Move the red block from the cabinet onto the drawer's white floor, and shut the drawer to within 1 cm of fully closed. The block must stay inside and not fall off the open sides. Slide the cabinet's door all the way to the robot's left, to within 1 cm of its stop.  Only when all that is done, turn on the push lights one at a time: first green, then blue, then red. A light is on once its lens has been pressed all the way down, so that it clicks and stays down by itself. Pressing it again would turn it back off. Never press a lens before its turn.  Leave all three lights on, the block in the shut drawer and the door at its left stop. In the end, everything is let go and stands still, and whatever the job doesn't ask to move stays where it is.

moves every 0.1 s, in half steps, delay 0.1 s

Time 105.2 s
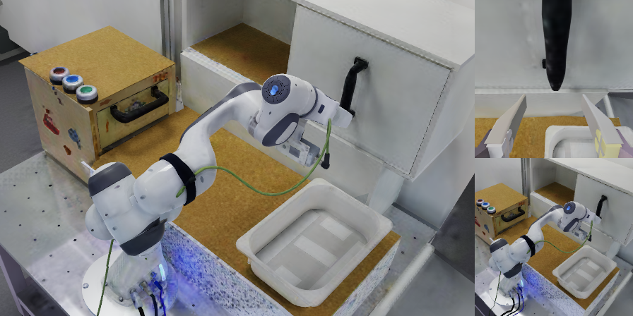C541 R579711548554557561575500433062e451715449

R500506492
R499506499
hold
hold
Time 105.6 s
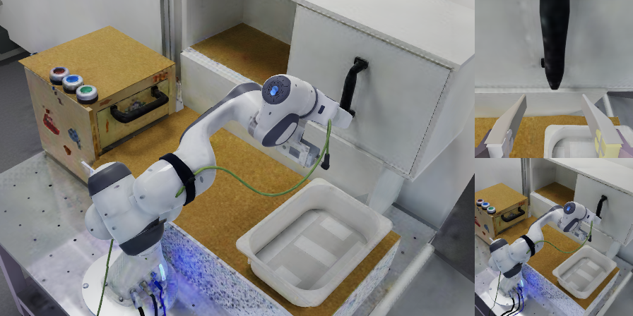C541 R580712547554557561575500433062e452714450

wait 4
R512500513
R525500526
R538498544
R541496546
R534496536
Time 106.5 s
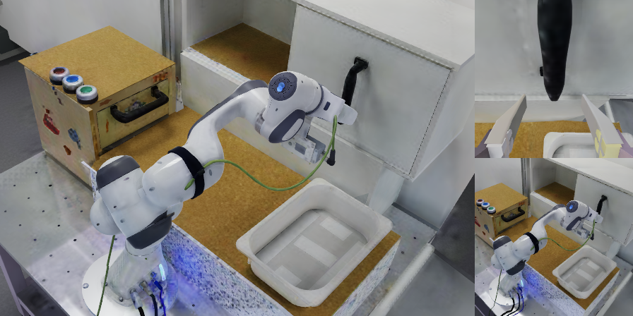C541 R586712555555557561575500433062e457712454

R528496526
R522496520
R519498520
R516498517
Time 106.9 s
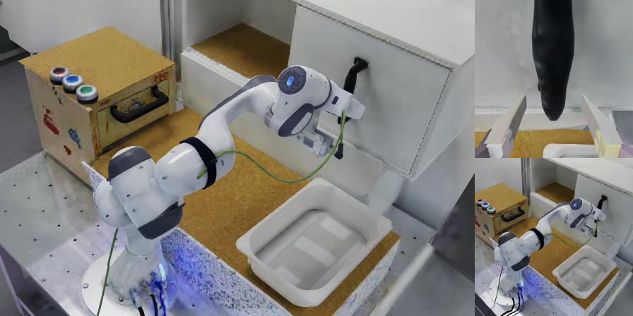C541 R590712560555557561575500433062e462709458

R512498513
R511496512
R512498513
R512498513
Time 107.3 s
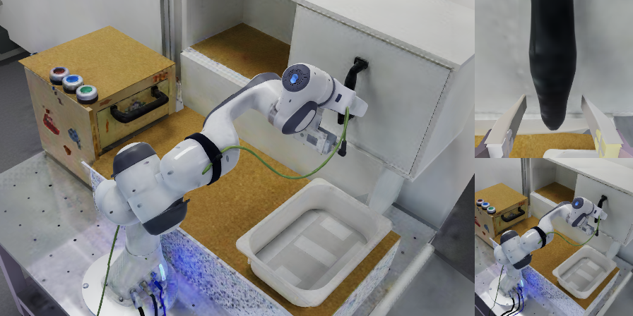C541 R593711562555557561575500433062e464708460

R511498512
R507498507
R503498503
hold
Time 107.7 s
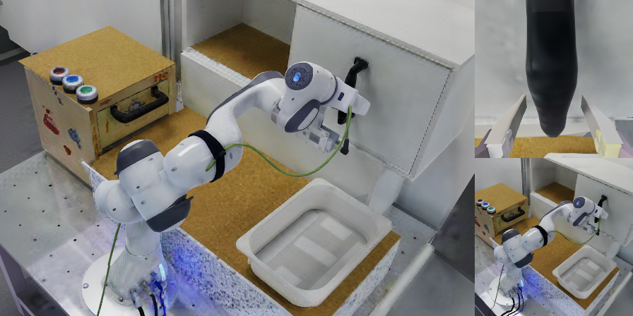C541 R593711563554557561575500433062e465708461

hold
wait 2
R500498503500500500460
R500498503500500500460
R501500501500500500460
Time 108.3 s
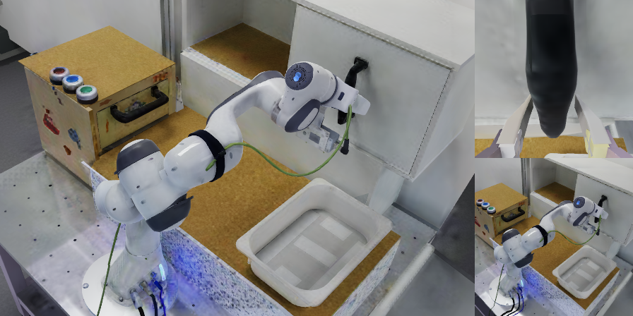C541 R593711563554557561575500433029e465708461

R501500499500500500471
R501500499500500500472
R501500499500500500472
R480500519
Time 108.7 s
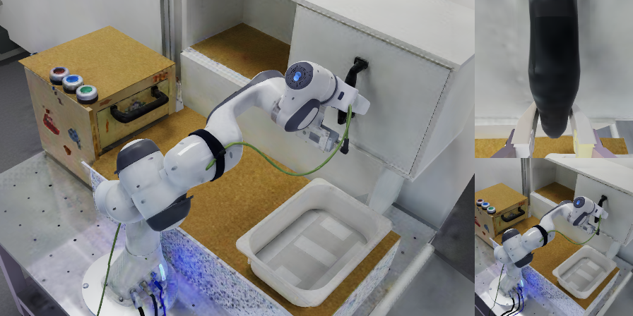C541 R593711563554557561575500433029e464707461

R458498537
R439498555
R433498558
R440498553
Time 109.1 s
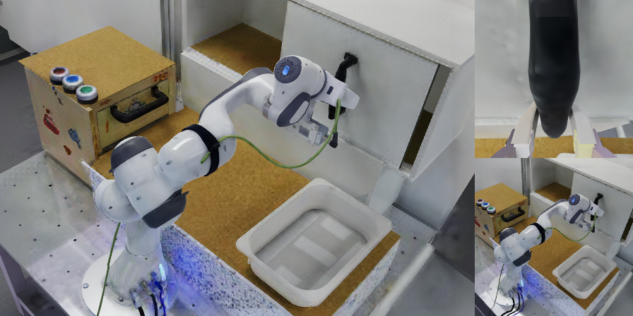C541 R583711573554558561575500433029e461705462

R461498534
R459498536
R452498542
R439498555
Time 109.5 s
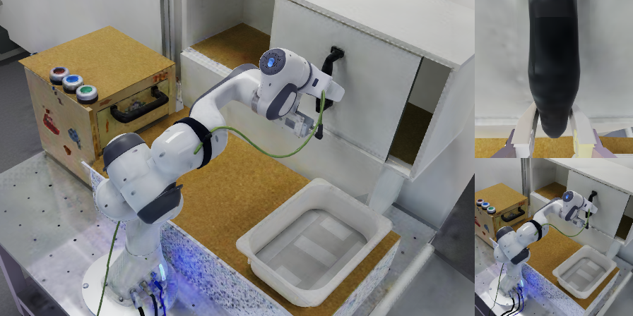C541 R574711580554558561575500433029e457704463

R454498541
R461498537
R456498541
R439498555
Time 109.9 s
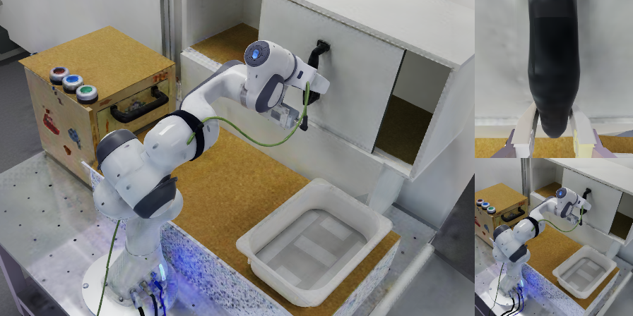C541 R565710588554558561575501434029e454702465

R453500544
R459500538
R458500540
R440498553
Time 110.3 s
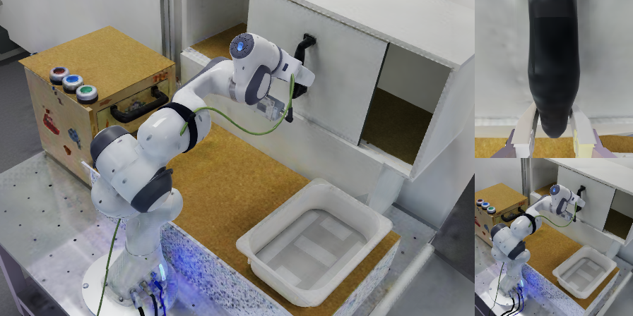C541 R555710596554558561575501434029e451700467

R453500544
R461500537
R459500538
R443500554
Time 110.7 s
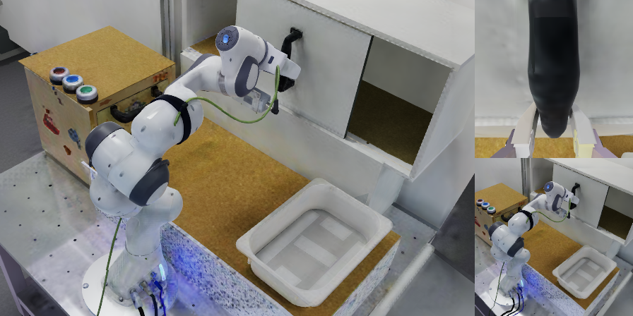C541 R546710604554558561575501434029e449698470

R455500543
R461500537
R459500538
R445500552
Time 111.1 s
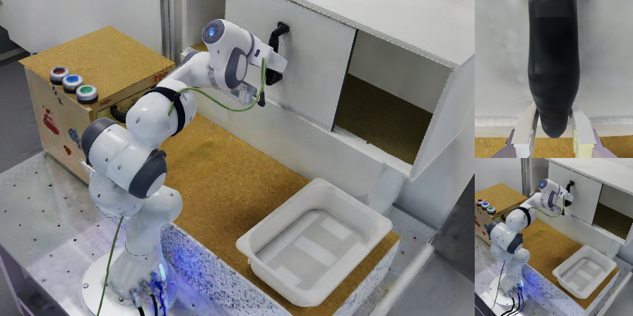C541 R539710611554558561575501434029e447697473

R455500543
R464500537
R462500539
R445500552
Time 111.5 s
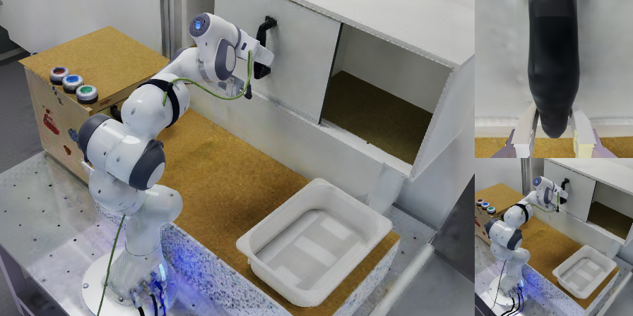C541 R528709621554558562575501434029e445695477

R456500541
R464500537
R464500537
R448500549
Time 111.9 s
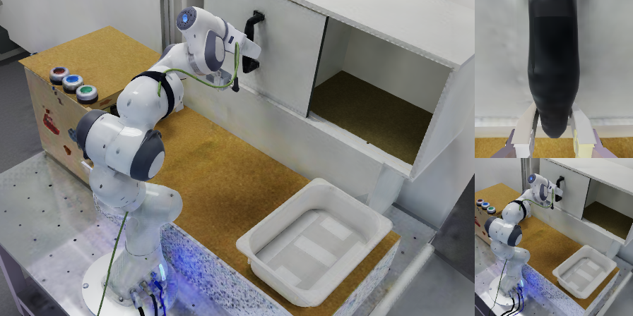C541 R518709629554558562575501434029e444693481

R458500543
R471502530
R480502522
R477502525
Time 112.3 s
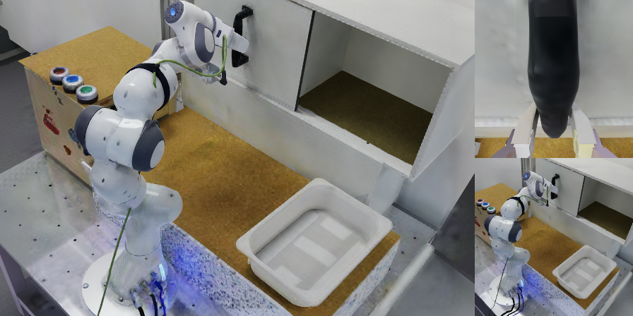C541 R512709634554558562575501434029e444692484

R477502525
R485502519
R491502514
R493502513
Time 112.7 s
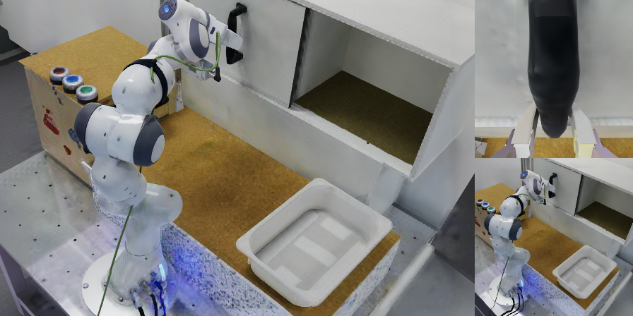C541 R508709638554558562575501434029e443691487

R491502514
R491502514
R491502514
R494502511
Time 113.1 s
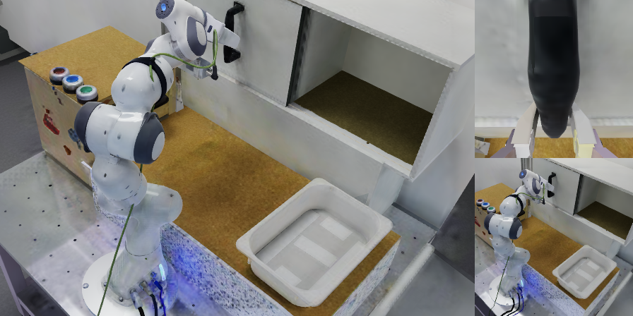C541 R506709640554558562575501434029e443691488

R498502507
R500502506
R500502506
R500502506
R500502506
R500502506
R500502506
R500502506
R500502506499502499518
R500502506499502499518
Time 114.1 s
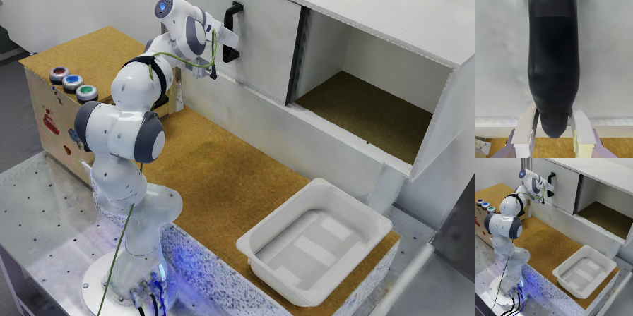C541 R506709640554558561575500434032e443691488

R500502506500500500514
hold
R499500496
R497502497
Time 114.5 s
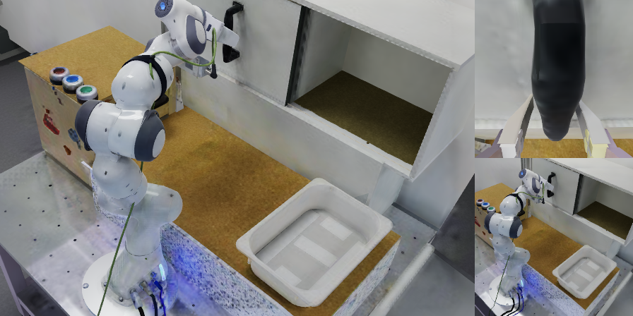C541 R506709641554558561575500434046e443691489

hold
R486486483
R474472467
R455454446
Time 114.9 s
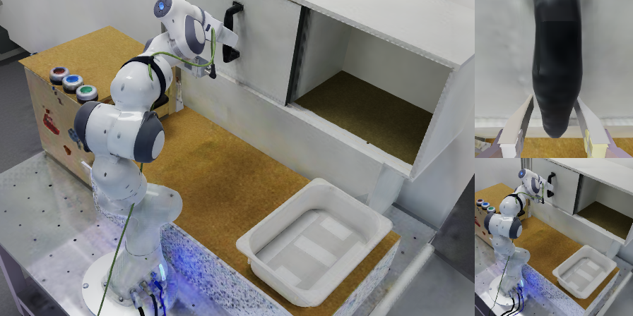C541 R503706637554557562575500434046e442692485

R447448438
R467470462
R492496488
R507510510
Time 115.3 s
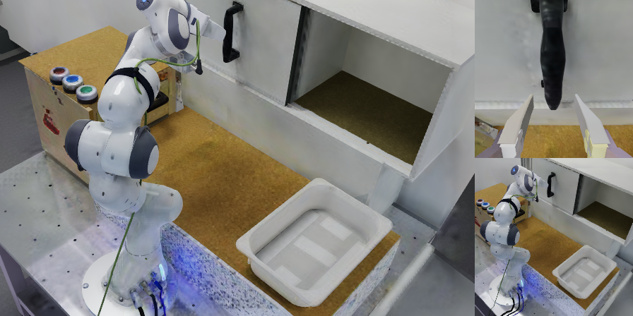C541 R496699629554558561575500434046e440695477

R504502507
R500494500
hold
hold
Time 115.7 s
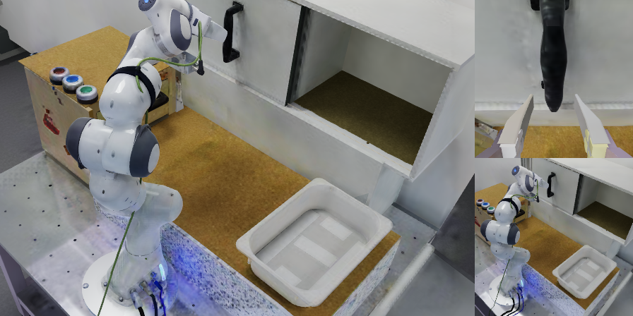C541 R497699630554558561575500434046e441694478

hold
R493506504497500500500e501498504
R473524512490494507500e508494512
R443546524480486514500e515490524
R411564531468478522500e522486537
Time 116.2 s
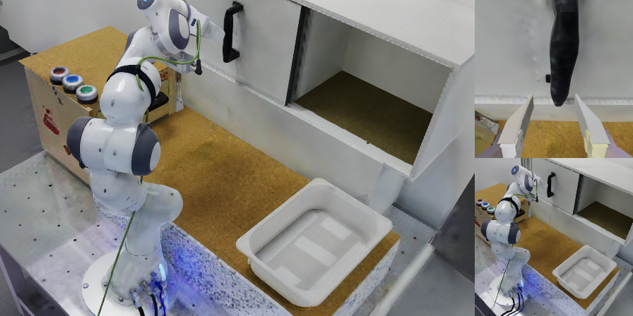C541 R488707633545568558580498440046e443693482

R379578532461470526500e523484547
R344586524455460528500e524484554
R316588506451452533500e518486557
R294582486450446534500e514486561
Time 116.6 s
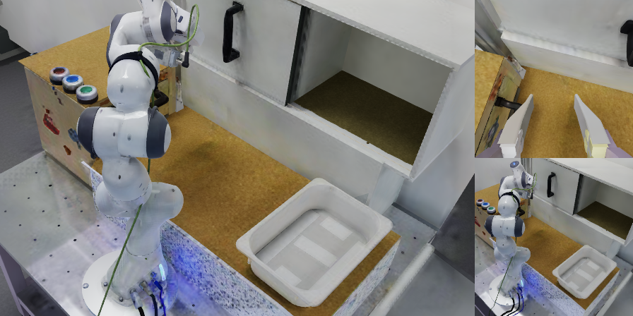C541 R458724636517589542593500464046e446690491

R283568466450440534500e507488565
R284556443452438534500e501492562
R297538428457440533500e494494558
R323520423462444530500e492496549
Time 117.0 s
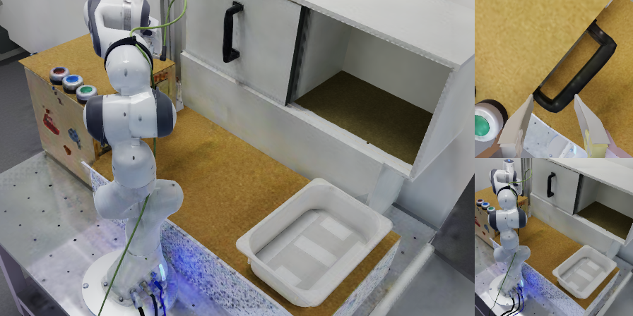C541 R406738622478598502597521512046e447688504

R355506425470452526500e490498542
R397498440478464521500e491500531
R444498464487480512500e495500515
R483498491496494504500e498500507
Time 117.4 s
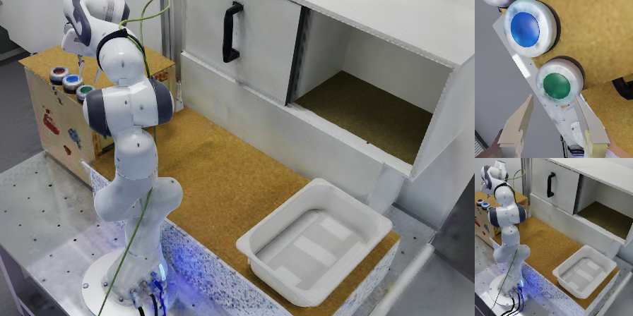C541 R387738611469593482589535529046e445688510

hold
hold
hold
hold
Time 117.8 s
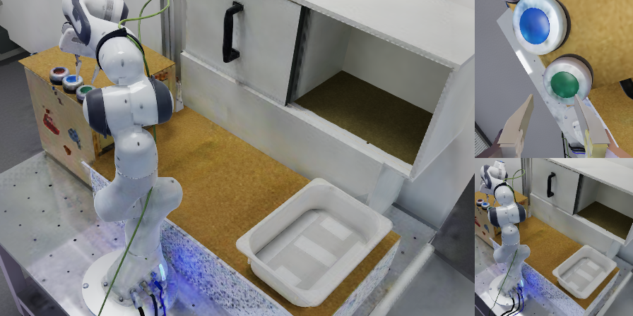C541 R387738611468593482589536529046e445688510

R501506501500500500460
R500510500500500500460
R500514500501500501470
R500512500501500501489
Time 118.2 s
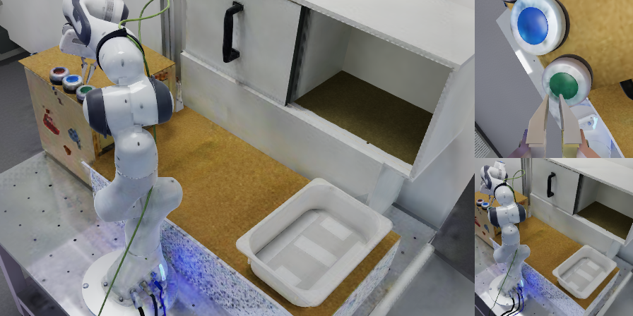C541 R387740611468593482589536529000e445688510

R501512499
R499510499
R497512500
R499512499
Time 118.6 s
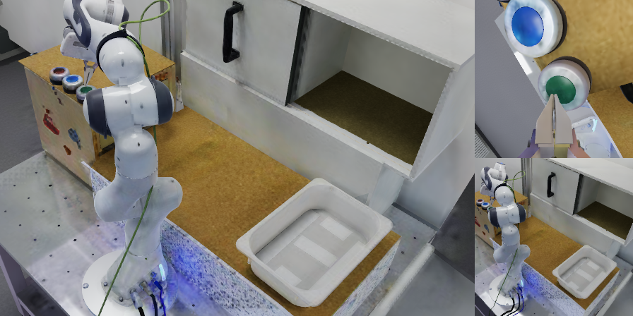C541 R387742611468593482589536529000e446688510

R500514500
R500514500
R500514500
R499514499
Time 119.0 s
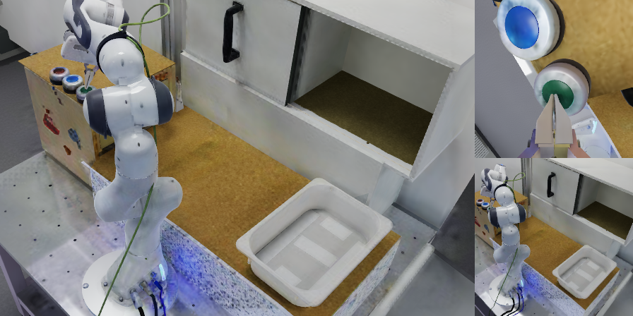C541 R387745611468593482589536529000e446688510

R499516499
R499522499
R499520499
R500516497
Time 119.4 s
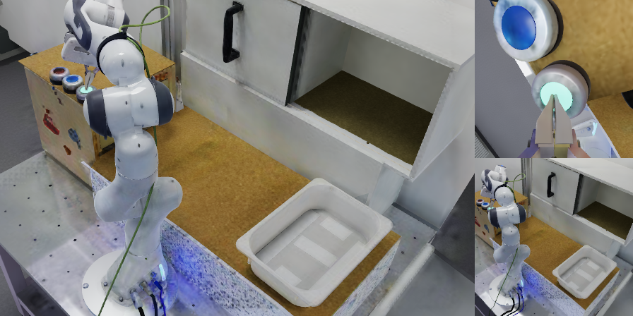C541 R387746611468593483588536529000e446688509

R500514497
R500514497
R499514499
R500514497
R500514497
R500514497
R500514497
R499492499
R497472500
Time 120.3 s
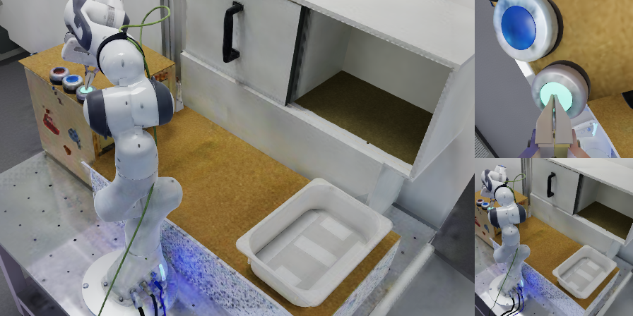C541 R387746611468593483588536529000e446688510

R487460512
R475464523
R459488538
R451498547
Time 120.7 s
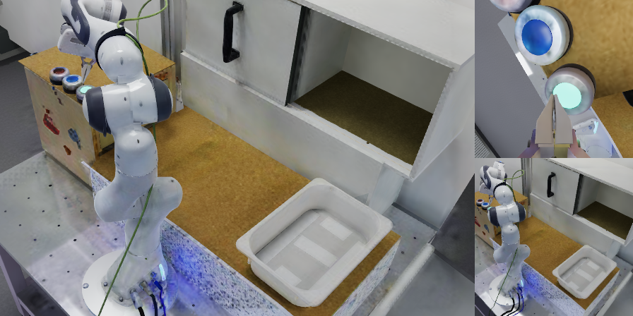C541 R382740615468593483589536530000e443688515

R459498538
R468500530
R474502525
R474506525
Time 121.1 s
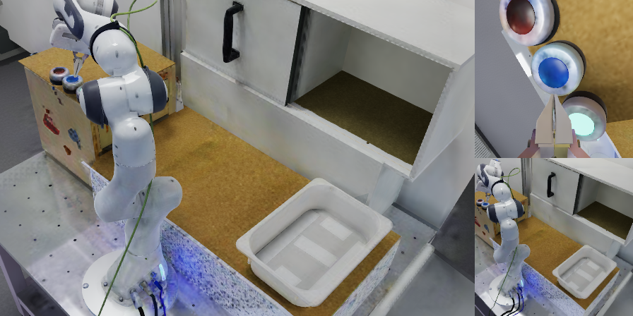C541 R374741623468593482589536530000e439690524

R484506515
R494510505
R497514500
R496518501
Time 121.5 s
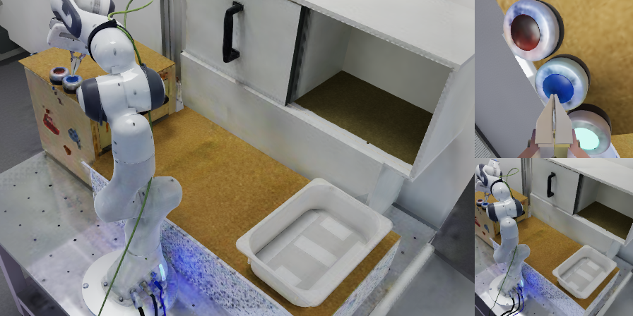C541 R372744625468593482589536529000e438690526

R496516501
R497512503
R499514501
R497520503
